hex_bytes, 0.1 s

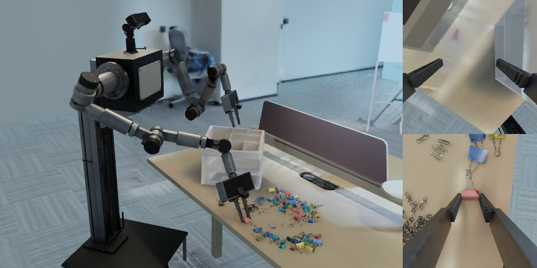R 180 916 1507, 29 89 -35, -78 0 -63, 30. L 187 726 2133, 26 96 -13, -33 -4 -94, 92. Camera 932, 0 34 94, 100 0 0

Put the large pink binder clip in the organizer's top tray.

7FB8027FF800800800CF7800800800800800800000
